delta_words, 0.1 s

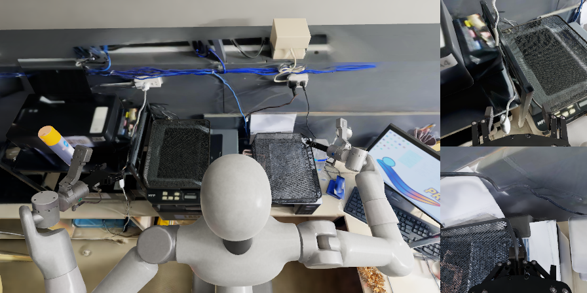R 397 1019 673, -42 57 70, 85 51 9, 3. L -399 804 423, 30 57 77, 93 0 -36, 71. Camera 1277, -2 84 54, 100 2 0

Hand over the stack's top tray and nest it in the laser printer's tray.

R up 10 near 9 tipleft 2 close 3
